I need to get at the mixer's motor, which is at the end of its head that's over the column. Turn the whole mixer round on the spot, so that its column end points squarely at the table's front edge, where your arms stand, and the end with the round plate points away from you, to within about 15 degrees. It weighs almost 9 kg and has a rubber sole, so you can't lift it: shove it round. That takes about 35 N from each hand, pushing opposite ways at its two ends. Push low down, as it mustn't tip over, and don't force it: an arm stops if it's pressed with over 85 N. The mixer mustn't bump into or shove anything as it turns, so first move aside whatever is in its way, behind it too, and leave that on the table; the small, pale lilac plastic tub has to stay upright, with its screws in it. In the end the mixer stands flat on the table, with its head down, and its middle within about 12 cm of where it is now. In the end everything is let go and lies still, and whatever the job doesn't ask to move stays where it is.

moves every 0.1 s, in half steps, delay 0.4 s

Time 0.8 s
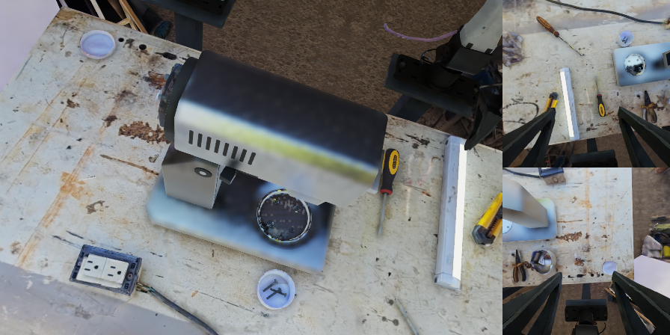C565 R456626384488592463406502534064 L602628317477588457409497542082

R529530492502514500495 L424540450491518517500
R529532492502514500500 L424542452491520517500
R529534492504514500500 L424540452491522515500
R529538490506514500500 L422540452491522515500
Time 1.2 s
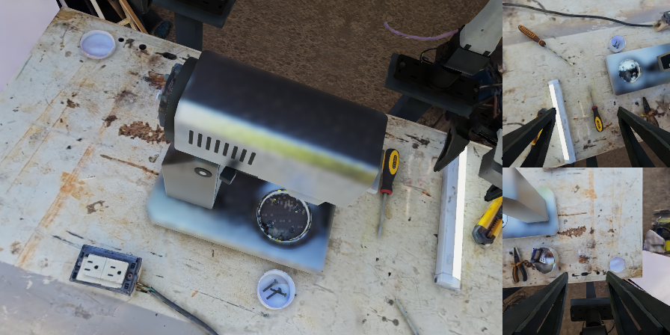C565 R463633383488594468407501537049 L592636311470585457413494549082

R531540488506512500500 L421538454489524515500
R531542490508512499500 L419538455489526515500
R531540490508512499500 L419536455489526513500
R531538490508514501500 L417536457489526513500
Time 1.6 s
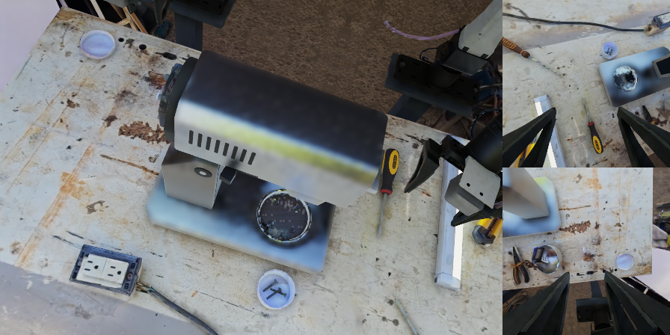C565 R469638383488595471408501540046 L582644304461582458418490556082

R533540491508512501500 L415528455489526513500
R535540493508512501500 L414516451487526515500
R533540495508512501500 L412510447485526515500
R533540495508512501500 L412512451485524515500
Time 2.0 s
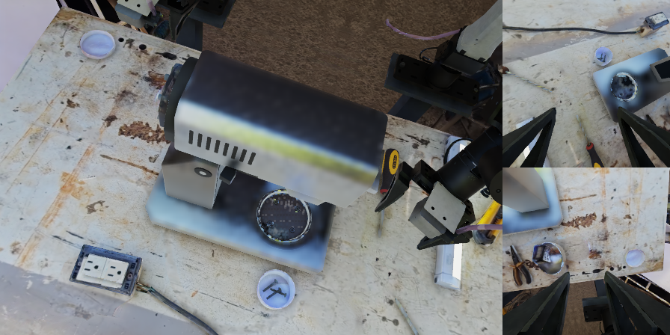C565 R475646381489597477410500543046 L571655297453580462425486565082

R535540495508512501500 L411516455487524513500
R535540495508512501500 L411520459487524511500
R535542495508510501500 L411520459489524511500
R533542495508510501500 L413522461489522511500
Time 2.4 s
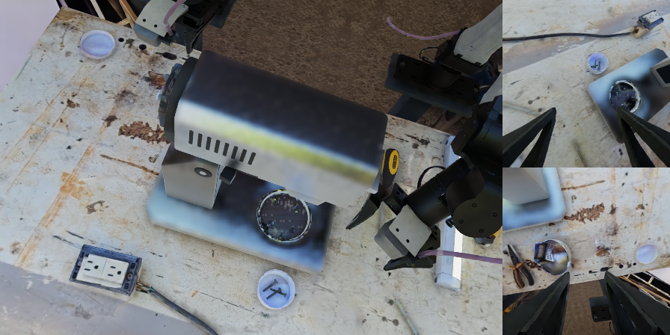C565 R481651380489598482411499546046 L561660291446576464431485571082

R520530498506508500500 L436512473491518509500
R516528497504508500500 L441514479493516507500
R514528499504506500500 L445512482493514507500
R518532501506504500500 L442514477493514507500
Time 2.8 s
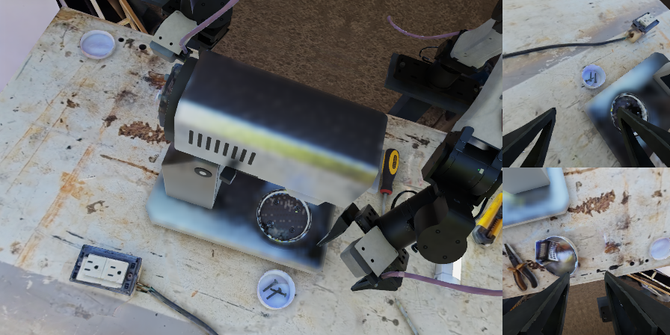C565 R488658379490599487413498548046 L549665284440573467439486578082

R514526503506504500500 L453512488496512506500
R510522503 L462514493496510506500
R508518503 L468512493496508506500
R508520505 L467512491496508506500
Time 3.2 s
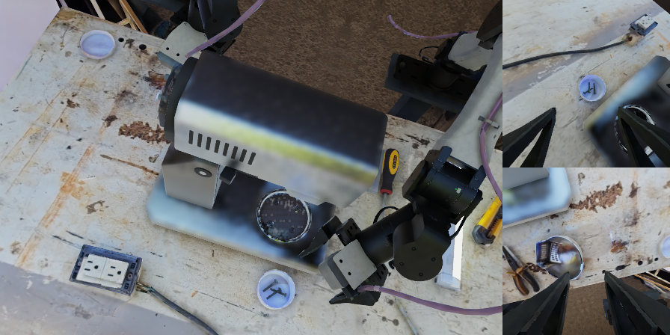C565 R490662378490599489414497551046 L542669280437571468443486581082

R507520507 L467514491496508504500
R507518507 L468514495498508504500
R507518507 L470510496498508504500
R508518505 L470510494498508504500
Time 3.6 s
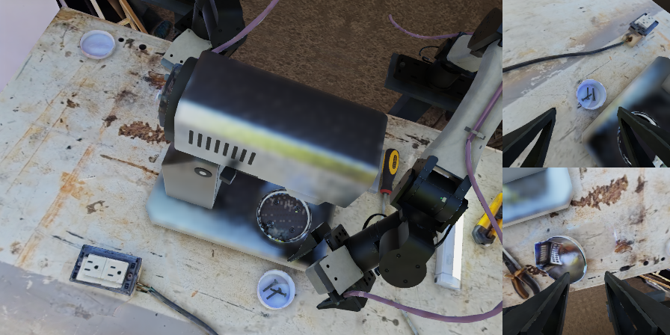C565 R492665378490599489415497552046 L538672279436570469445486582082

R505518506506500500500 L470510494496508504500
R504512506506500500500 L474508498498508504500
R504510506 L480504500498506504500
R503506508 L482500501498506504500
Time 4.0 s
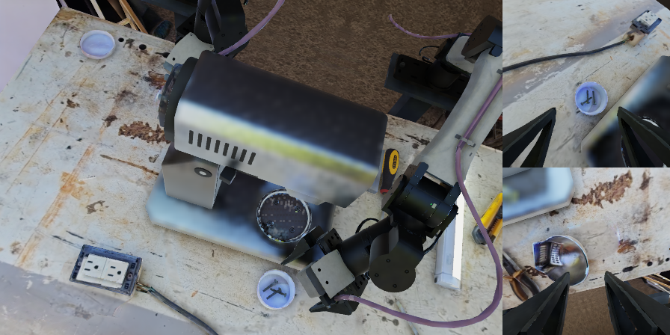C565 R493667378490599489415497552046 L536674278435570470446486583082

R503506508 L482498499498506504500
R503506508 L484500501498506504500
R501506508 L484500501498506504500
R501504508 L486500501498506504500
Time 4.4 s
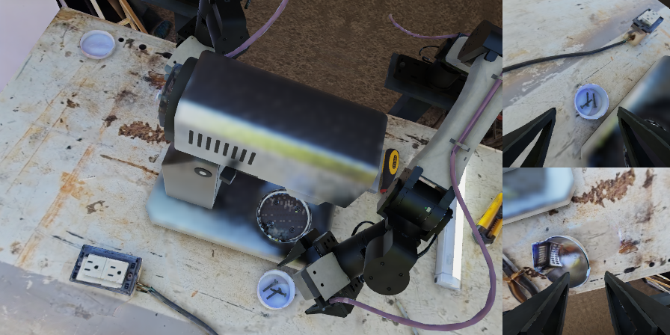C565 R493668377490599490415497552046 L535676278435570470447486583082

R502504506 L490502501
R502502506 L494500500
hold
hold
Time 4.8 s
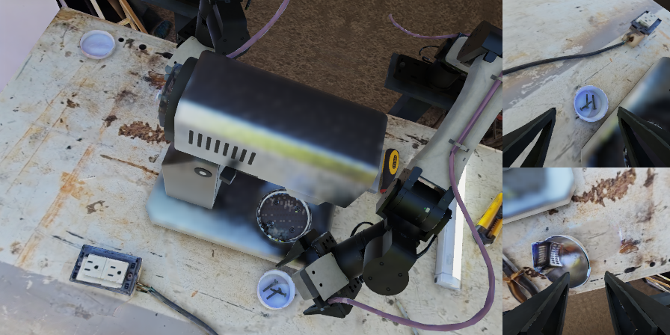C565 R493668378490599490415497552046 L534675278434569470448486584082

hold
hold
hold
hold
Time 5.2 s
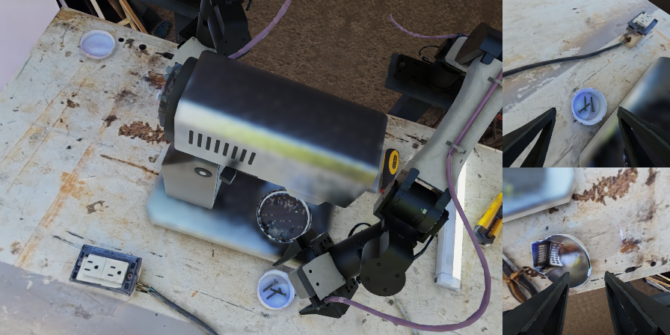C565 R494669378490599491415497552046 L533675278433568471449486585082

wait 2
R496520500 L492518497
R494540498 L484536497
R494558496 L476552494
R495560488 L474558496
R500540480492500499500 L482536495
R500526476490500499500 L489518491
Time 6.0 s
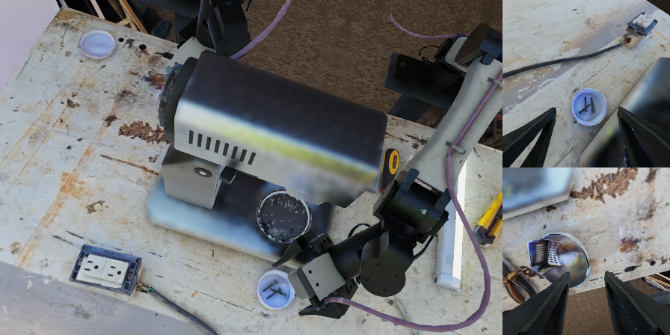C565 R493670379490599492415495552046 L532676277432568471450486585082

R498518476490500499500 L491506487498494500500
R498514480492500499491 L495504490498494500491
R495510486494500500491 L498508494500494498491
R495502486494500500482 L502508498502494498482
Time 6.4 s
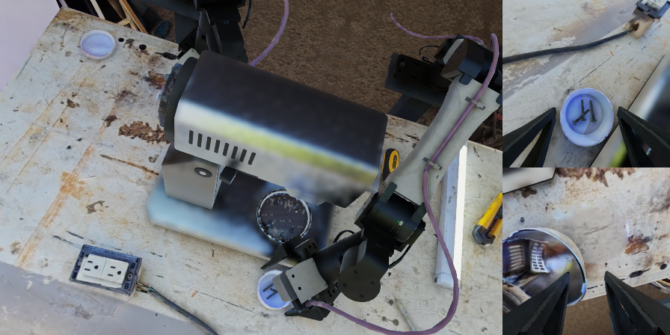C565 R493679381489599495415493552046 L529685278432569473451486586082

R495500488496500500482 L504508496502494498482
R495498488496500500482 L504508496502494498488
R495498488496500500484 L504508496502494498492
R497500490496500500487 L504506496502494498493
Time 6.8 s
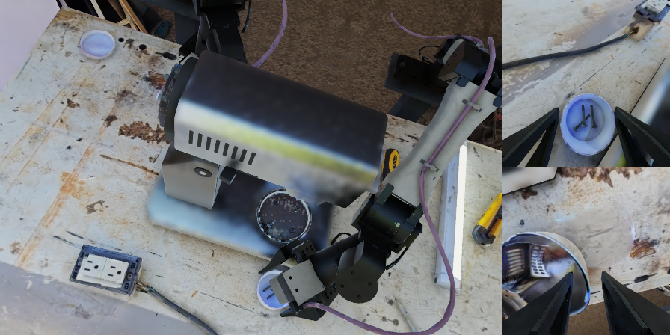C565 R493681380490599494415494552032 L527685277432568472452487586067

R499500492498498500491 L504506498500496498493
R498500496498500500494 L502506500
R498500496498500500495 L502506502
R500500496498500500495 L502506502
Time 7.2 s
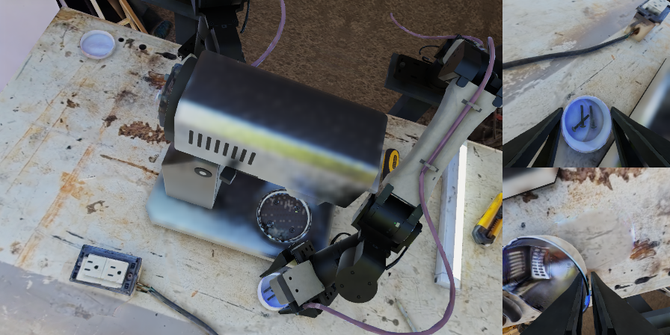C565 R493681379490599493415495553008 L528685277432568472451486586062

R500488496 L502496504
R500476496 L502484504
R500458496 L502466504
R500440494 L504446504
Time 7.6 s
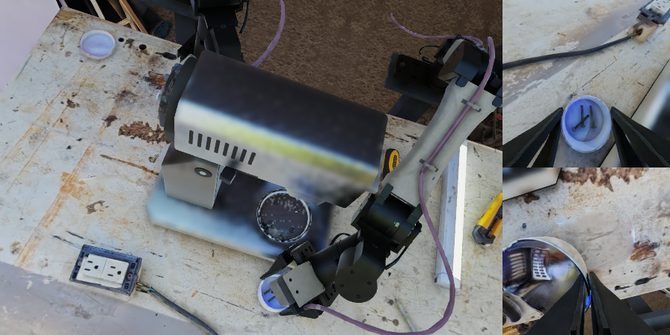C565 R492681379490599492415495552006 L528685276433568470449487585062

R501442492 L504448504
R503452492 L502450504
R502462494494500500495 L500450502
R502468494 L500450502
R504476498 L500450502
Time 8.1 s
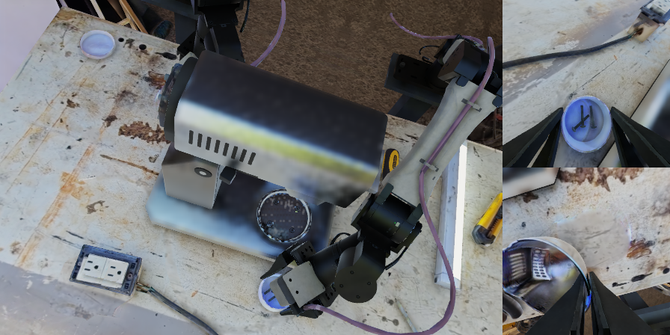C565 R492678379489599494415494552006 L528685276434569471449486585062

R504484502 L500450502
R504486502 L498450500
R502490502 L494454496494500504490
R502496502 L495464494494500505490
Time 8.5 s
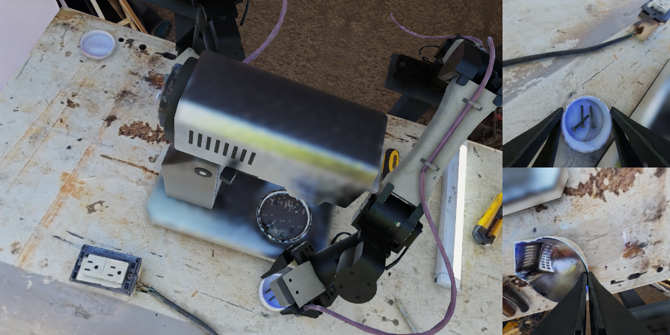C565 R492675378489599492415495553003 L528685277434569471449486585062

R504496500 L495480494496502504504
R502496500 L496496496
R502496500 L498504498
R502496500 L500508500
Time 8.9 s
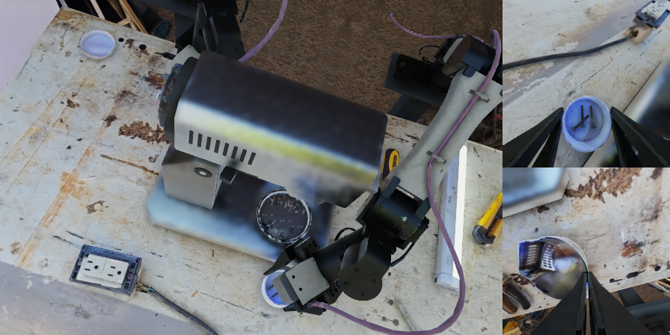C565 R492674378489599492415495553002 L528680277434569471449486585061

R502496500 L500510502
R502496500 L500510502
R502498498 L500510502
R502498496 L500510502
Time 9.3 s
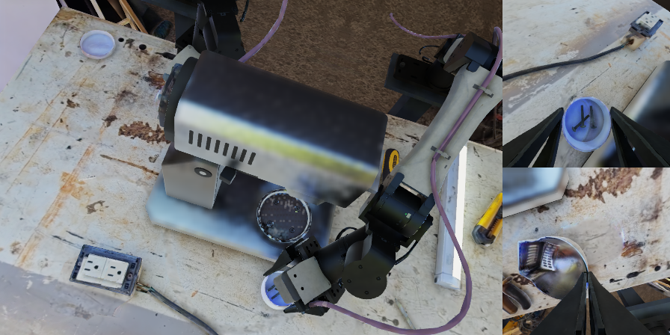C565 R492674378489599492415495553002 L528678276433568470449487585061

R502498494 L500510502
R502498494 L500510502
R502498494 L502510500
R502498494 L502510500
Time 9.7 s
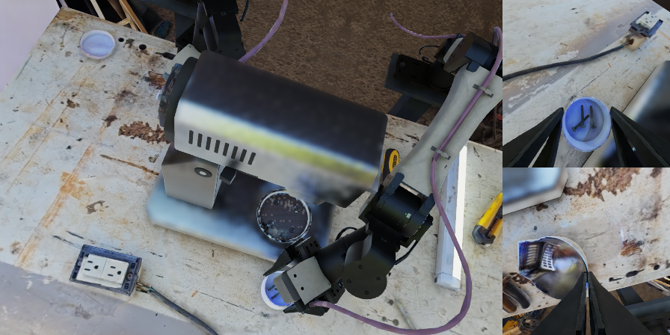C565 R492674379489599493415495553002 L528678276433568470449487585061

R500498494 L502510500
R500498494 L502510500
R500498496 L502510500
R500500498498500500528 L500510500
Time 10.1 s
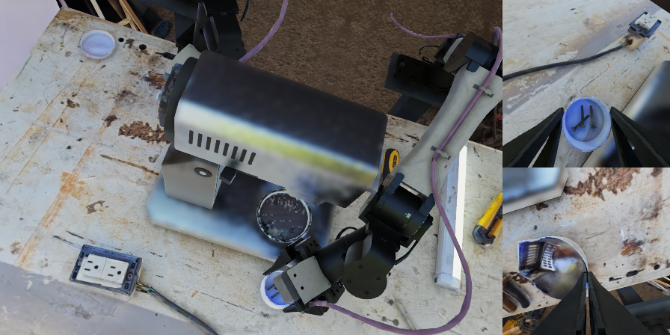C565 R492674379490599493415495552002 L528677277433568471449486585061

R498500498500500500528 L500510500
R498512498500500500520 L500508500
R498524500 L500506500
R498532504
R497538508506502502500
R495542512508502503500
R495548518512500503500
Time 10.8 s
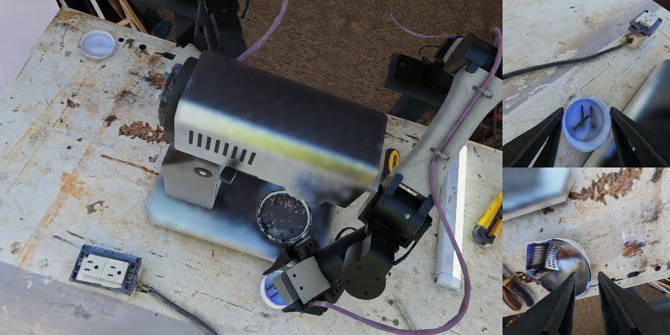C565 R492673377490599490415497552029 L528678277433568471449486585061

R494552520514500503500
R492548519514500503500
R492542521512500503470
R492538521512500503470
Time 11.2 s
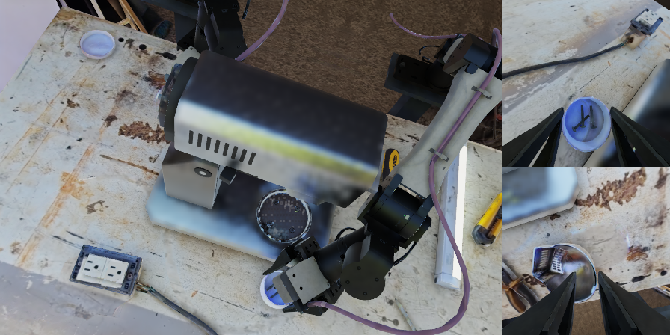C565 R493673375491599486415500553029 L528679277433568471449486585061

R494534520512500503488
R493532517510502505500
R493532517510502505500
R493530517510500505500
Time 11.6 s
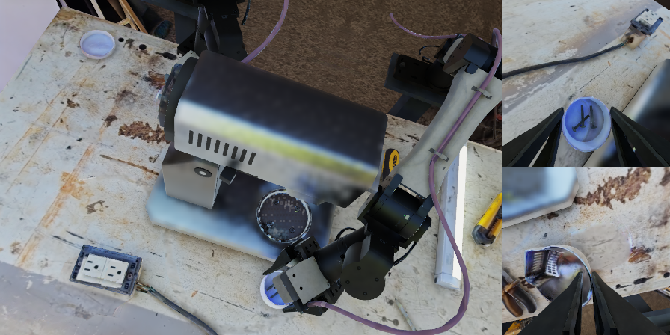C565 R493676375491599488415499552004 L528679277433568471449486585061

R493530517510500505496
R493530517510500505496
R493530517510500505496
R493530517510500505497
R493530517510500505497
R493530517510500505496
R493530517510500505497
R493530517510500505497
R493530517510500505496
R493530517510500505497
R493530517510500505497
R493530517510500505497
R493530517510500505497
R495510510504500502496 L513500489500496500500
R500492500500500500496 L526500478500494500500
R490480505 L539502469500492500500
R481468511 L552502458500490500500
R458462519 L560504453500488500500
R440458525 L560506455500488500500
R427460530 L557508460502490500500
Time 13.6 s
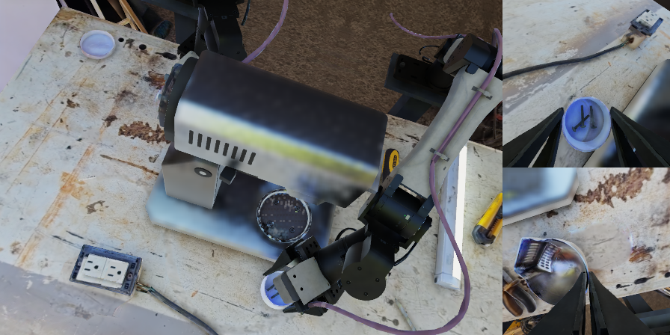C565 R493676375491599488415499552004 L528678276433568471449486585061

R427472536 L553508462502490500500
R430484543500492500497 L551508462502490500500
R433490541502492500497 L553510462502490498500
R435490537500490500497 L555510462502490498500
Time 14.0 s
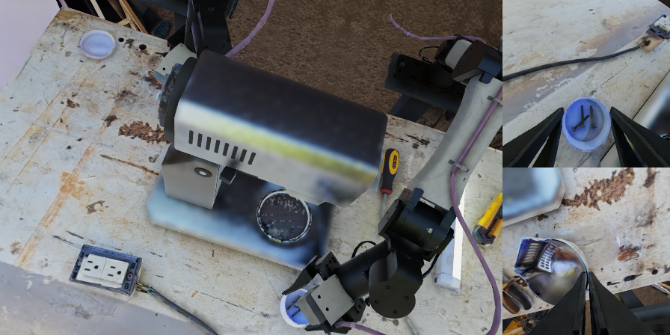C565 R485671378491599488416499555004 L539678268436568465442487581061

R433490535498490500497 L557512464504490498500
R433492533498490498497 L559516467506490498500
R433494533496490498497 L559518467506490498500
R439498529496490498497 L555524470506490498500
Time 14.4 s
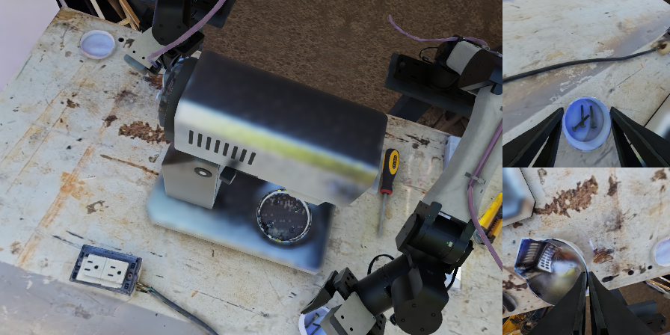C565 R474671383490599489417497556004 L545678261437567460438488577061

R448500526496488500497 L546526478506492498500
R463498515494488500497 L535524485506494498500
R469500508492488499497 L527524490506496498500
R476500504492490497497 L521520494506498498500
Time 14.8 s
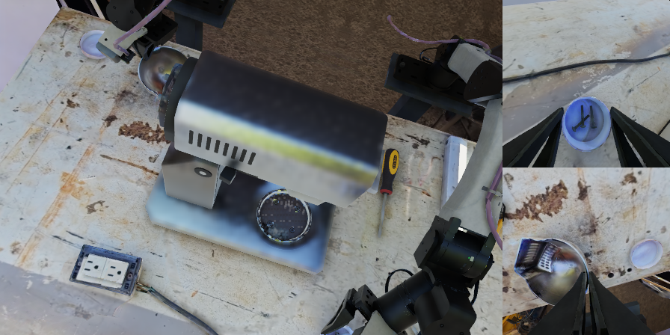C565 R461671390490599491418497557004 L555679253440567455432488573061

R478502502492492497497 L520520496
R482500501492492499497 L520520498506498498500
R488502501494494500497 L518520499506498498500
R494500500494494498497 L514518501
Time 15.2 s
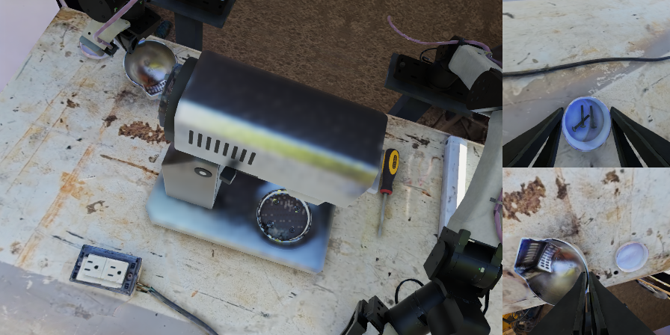C565 R454673394490599491416497555004 L559681250442567454430488571061

R494504498494496498497 L512518503
R496508498494496498497 L512522503
R496512498494498498497 L512524503
R498510498496498498497 L512522503
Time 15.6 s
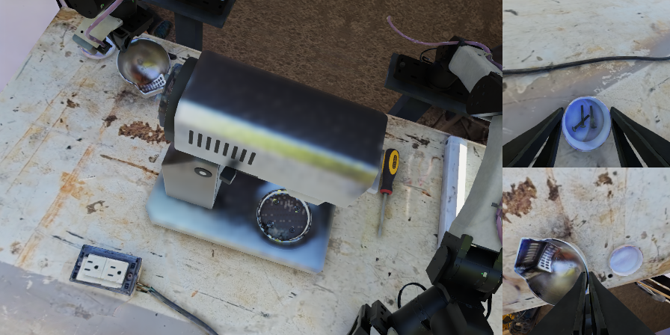C565 R451674395490599491415496553004 L561683248442567454429488570061

R500506496496498498536 L510518503504498500521
R500502494496498498536 L508510503502500500521
R500502496496498496525 L508508503502500500513
L508510503
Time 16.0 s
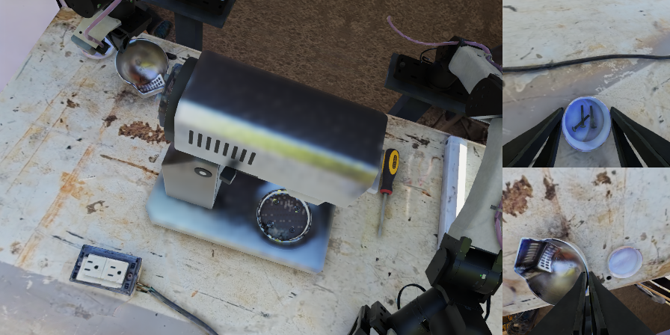C565 R450675395490599490415497553004 L561685249443568454429487570061

R502502502 L508510505
R504502502 L508510505
R504502502 L506510504
R502502504 L504510506
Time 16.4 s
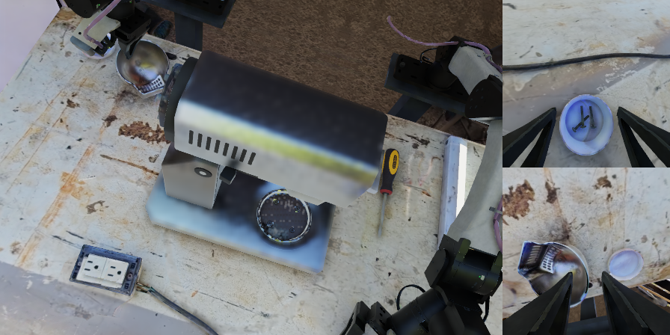C565 R450675394490599488415498553039 L561685248443568454429487570081

R502502504 L502510506
R502502504 L500510506
R502502504 L500506504
R502502504 L500506504
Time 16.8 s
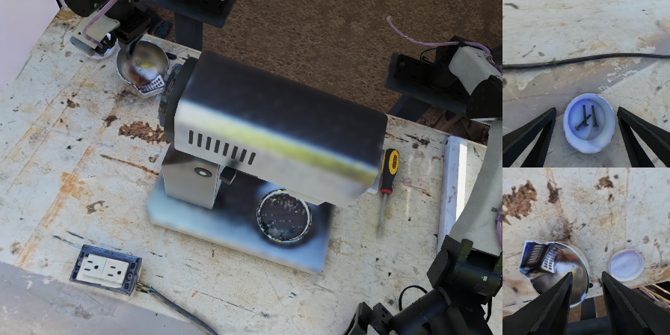C565 R450675394491599487415499552039 L562685248443568454429487569081

R502502504 L500506504
L500504502
hold
hold
hold
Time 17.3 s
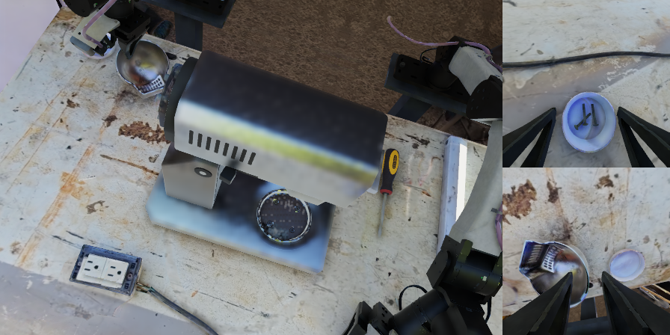C565 R450675394492599487415499552039 L562685248443568454429487569081

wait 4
R500482500 L504484502
R500464498 L510470505
R523452492 L518456520498496502500
R540440481496498504500 L526442532494494502500
R562448477496498504507 L531428543490490503493
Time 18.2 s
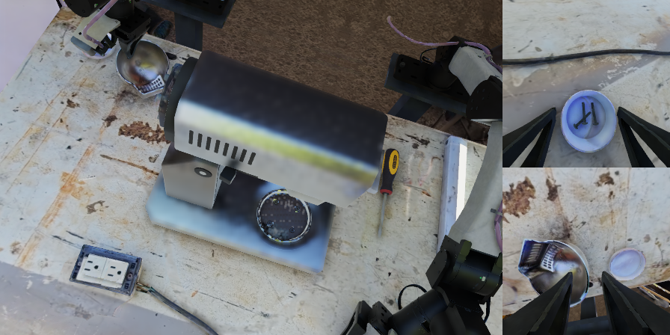C565 R451675395492599488415499552039 L562686249443569455429486569081

R574460478500500502507 L529422544486486505493
R576474482502502502516 L525420538477482506482
R574478480502504502513 L521418534471478506485
R570482478500506504520 L518418532467476505482
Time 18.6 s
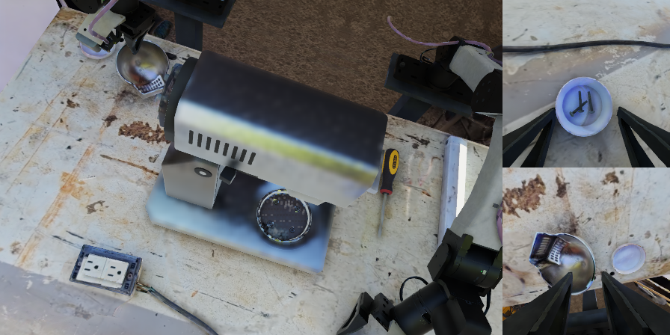C565 R457670394494599488413500549042 L566688256444571458429484569079

R568484473498506504513 L516420529465476507482
R570490474500506504519 L508422531465476507482
R570494474502506502513 L505424535465476509482
R573496472500506502510 L505424535465474509482
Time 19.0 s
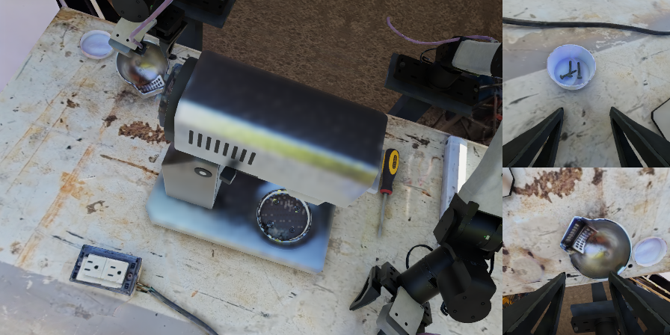C565 R469669392496599491410500544060 L570687267447571455425485565059

R573496470500504502500 L507424535465472509482
R575496470500504502500 L507424533465472509482
R575496468498502502500 L509424535465472509485
R577496470498502502500 L511426537465472509489
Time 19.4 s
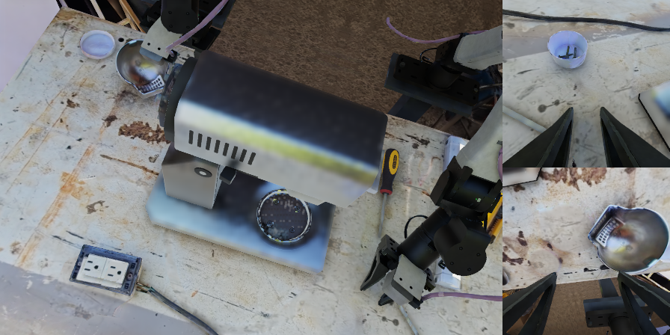C565 R482669390496600493409500541083 L573685278451568446420490559031

R579496470498500500500 L513428537465470511493
R581496468498500500500 L513428539465470511500
R581496468500500498500 L513428539467470511500
R585498471 L515428539467470513500
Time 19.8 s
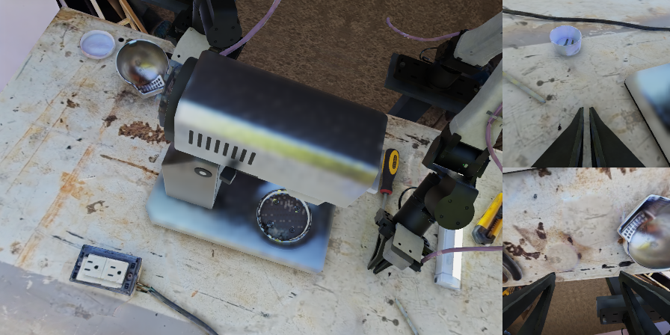C565 R495670387497600496408499538085 L575684289456564437415494553004

R586498473500500496500 L515428539467470513500
R586498477500500496500 L519434544469470514500
R586498477502500496500 L518436546471470514500
R588500479502500498500 L520438546471470514500
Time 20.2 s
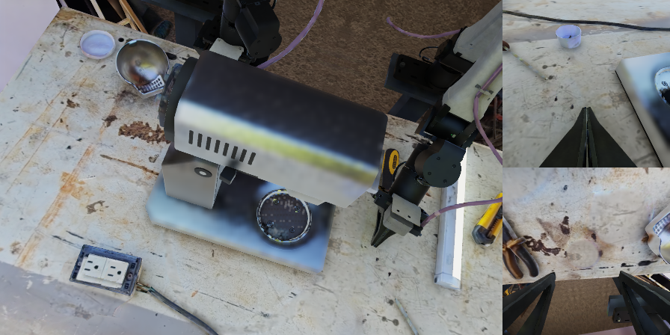C565 R507671384497600497406498535085 L576682300462559429411498546000

R588502479502500498500 L522440546471470514500
R561500489 L520444526475476514500
R553500490 L522448522477476514500
R547502490502502500500 L520448520479476514500
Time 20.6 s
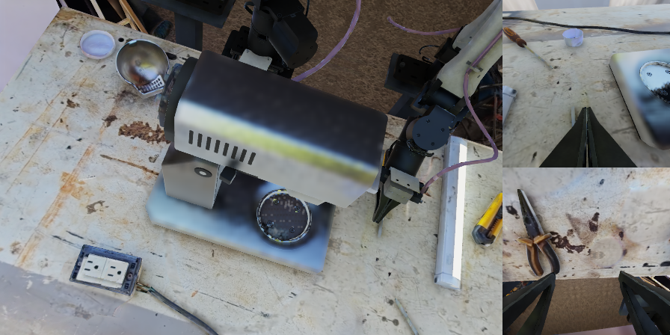C565 R521672380499600498405500532085 L578680311468553422408501539000

R553502486 L518452528481478515500
R543504491 L515456517483482513500
R532506497 L517458511483482513500
R528506496 L515462511485482513500
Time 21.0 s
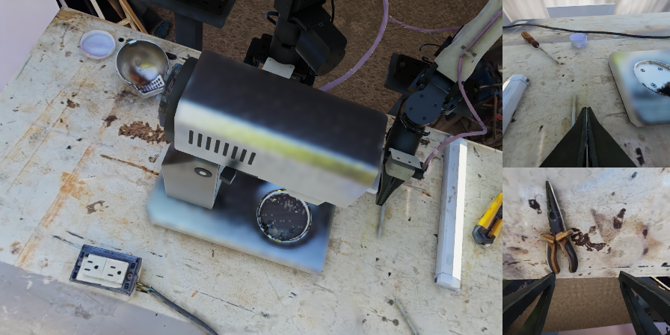C565 R530673378500600499405500531085 L580678319473548417406503533000

R529508492500502500500 L513464515485484513500
R529508492 L513464511485486513500
R527508494 L515464509485486513500
R529508492 L513464509487486513500
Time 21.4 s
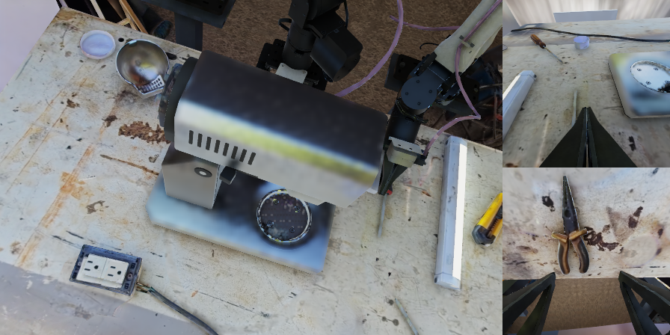C565 R536674377500600500405500530085 L581676323476546414404504529000

R531508490498500498500 L511464511487486513500
R529506490 L509464507487486513500
R523502490 L514472505489486511500
R519498491 L514474499489488509500
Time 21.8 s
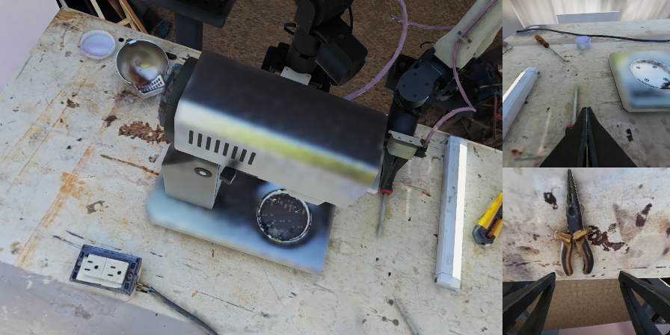C565 R538676377500600501405499530085 L582676326477544413404504527000

R519498491 L512474497489490509500
R517498491 L508472497491490509500
R517498491 L508472497491490509500
R515498493 L506476498491492509500
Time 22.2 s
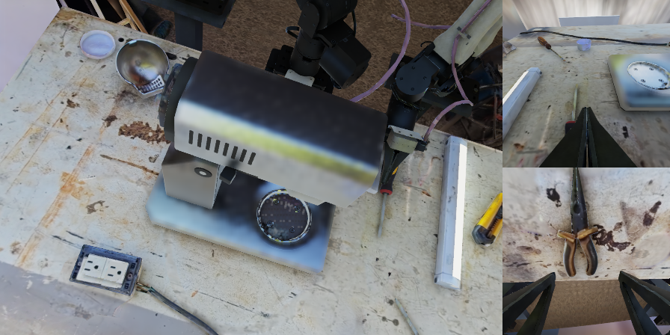C565 R540677377500600502405499530085 L582675328479542412403503525000

R508500495 L506488500496496506500
L504498500
hold
L498496498
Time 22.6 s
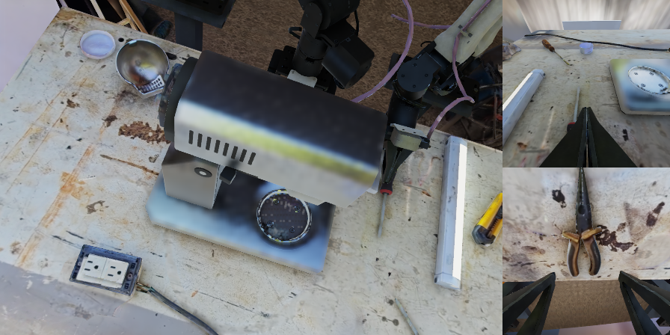C565 R542677376501600501405501530085 L582672327480538410402501522000

hold
hold
hold
hold
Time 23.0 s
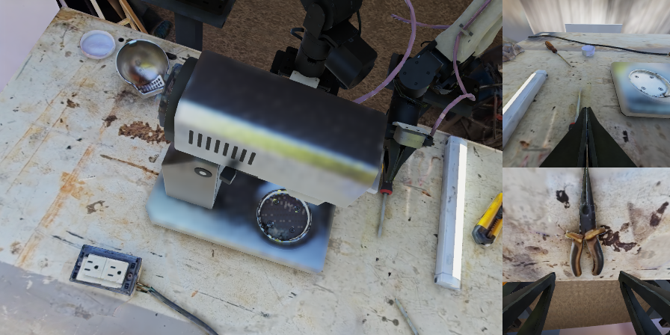C565 R542677376501600501405501531085 L583672327481538409402500521000

hold
R496520498
R496540498
R494560498
R488572501
R488554501
R492538499
R494528498
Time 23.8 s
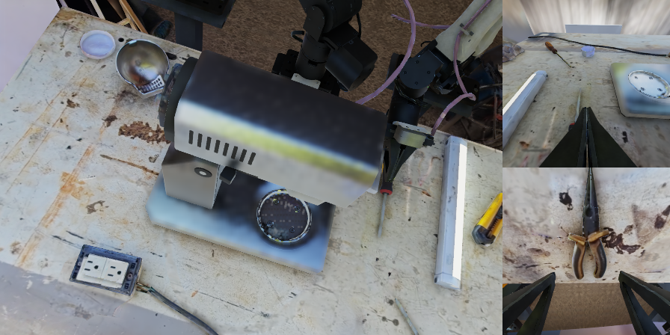C565 R543679375502600500405502531085 L583672327480537409402500521000

R492524501498498500492
R488522505502498502492
R487516507502498504484
R487512507502498504484
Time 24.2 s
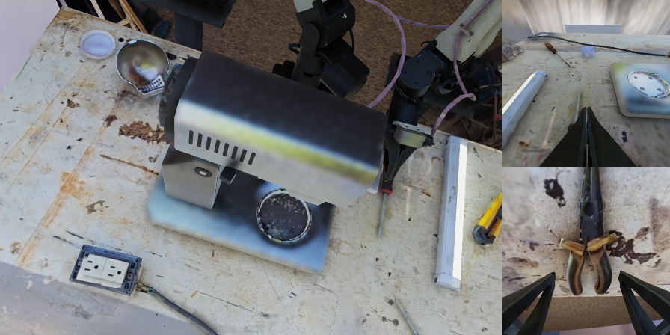C565 R543687375501600500405501531085 L583672327480537409402500522000

R487510507502498502484
R488510505502500502484
R489510507502498502492
R487510509502498502492
